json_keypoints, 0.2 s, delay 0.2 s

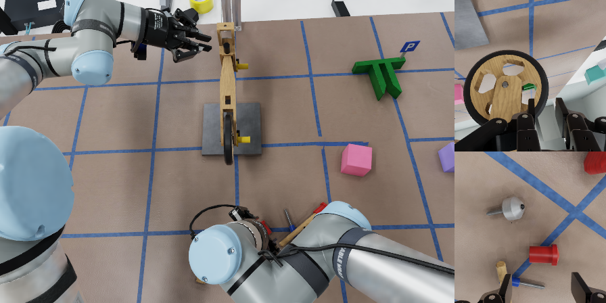R 299 -64 69, 26 -29 -92, 80 60 4, 61. L 755 62 203, 15 -83 -54, 97 1 24, 25. Camera 179 -17 801, 41 4 -91, -2 -100 -6
{"right": {"points": [267.8, -29.7, 180.0, 266.4, -88.7, 67.9, 331.5, -40.1, 71.0]}, "left": {"points": [737.6, 161.4, 267.3, 776.8, 62.2, 208.0, 733.6, 61.6, 197.1]}}

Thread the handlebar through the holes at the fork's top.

{"right": {"points": [330.5, -110.5, 190.7, 288.6, -158.6, 81.2, 349.0, -106.8, 65.4]}, "left": {"points": [737.6, 161.4, 267.2, 776.6, 62.2, 207.8, 733.8, 61.6, 197.1]}}
